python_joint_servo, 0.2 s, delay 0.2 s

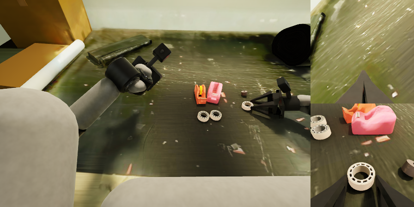R joints -9 73 -18 -82 49 -20 -70, 496 -343 25, 35 84 -41, 92 -38 0, 38. L joints -17 38 -28 -142 13 70 1, 552 75 144, 80 -25 -54, -54 -69 -48, 0. Torso joints 558. Base. Camera 62 59 481, 70 0 -72, 0 -100 -1
right.servo_j([-0.161, 1.269, -0.322, -1.433, 0.859, -0.357, -1.226])
right.gripper.move(0.038)
left.servo_j([-0.300, 0.669, -0.481, -2.481, 0.229, 1.218, 0.010])
left.gripper.move(0.000)
torso.move(0.558)
base.move(0.000, 0.000, 0.000)

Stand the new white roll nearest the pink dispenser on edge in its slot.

right.servo_j([-0.154, 1.334, -0.322, -1.477, 0.911, -0.355, -1.219])
right.gripper.move(0.062)
